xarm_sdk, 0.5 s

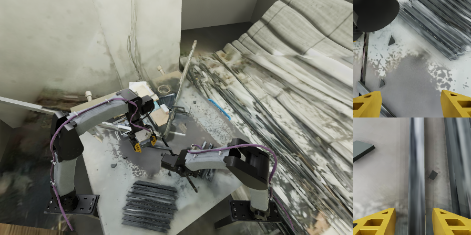R 202 -137 15, 49 -29 -82, -49 -87 1, 31. L 213 84 162, -48 -32 -82, -57 82 2, 53. Camera -128 -54 804, 62 1 -78, 3 -100 1
right.set_servo_cartesian([202.1, -137.0, 14.8, 179.2, -34.7, -28.7])
right.set_gripper_position(283)
left.set_servo_cartesian([212.7, 84.2, 162.4, 178.9, -34.8, -144.5])
left.set_gripper_position(489)

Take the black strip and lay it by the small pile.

right.set_servo_cartesian([201.7, -122.5, 111.8, 179.8, -35.1, -27.6])
right.set_gripper_position(292)
left.set_gripper_position(490)
